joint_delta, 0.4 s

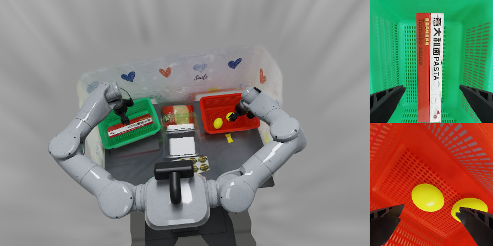R joints 30 -38 -62 -80 -103 -35 -35, 492 -357 103, 19 13 -97, -67 74 -3, 78. L joints -12 -40 18 -78 -19 44 -76, 487 286 160, 2 -4 -100, -94 -33 -1, 78. Camera -109 -36 1195, 46 -1 -89, -7 -100 -2

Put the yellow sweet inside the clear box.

R563898644135507263784501 L500500500500500500500501
